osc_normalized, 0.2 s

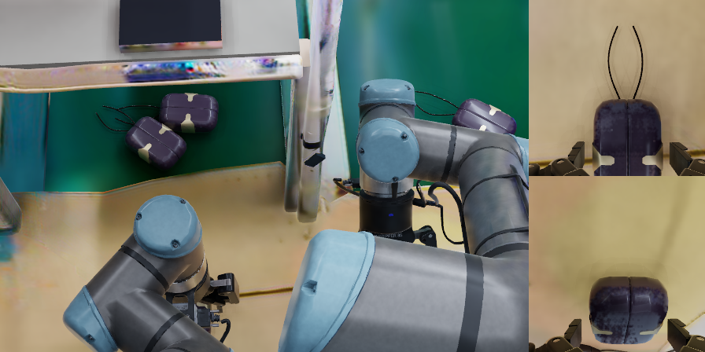R 420 -253 83, -71 0 -71, 1 -100 -1, 88. L 423 39 72, -1 0 -100, 1 100 0, 88. Camera 47 -52 1257, 44 -3 -90, -6 -100 0

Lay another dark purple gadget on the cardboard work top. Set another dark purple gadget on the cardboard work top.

[0.014, -0.012, 0.119, 0.008, -0.003, 0.008, -1.00, 0.011, 0.001, 0.110, -0.001, 0.000, 0.014, -1.00]
